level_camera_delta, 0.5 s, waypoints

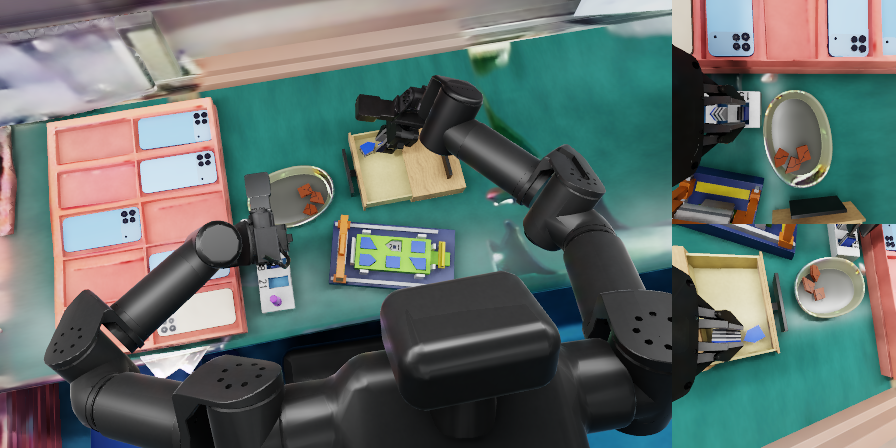R 110 1130 492, -34 94 -1, -1 1 100, 20. L -137 1115 251, -3 99 17, 99 0 15, 29. Camera 1175, 0 97 26, 100 0 0

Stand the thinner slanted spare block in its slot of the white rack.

R499468506502500501489 L500500500500500500499
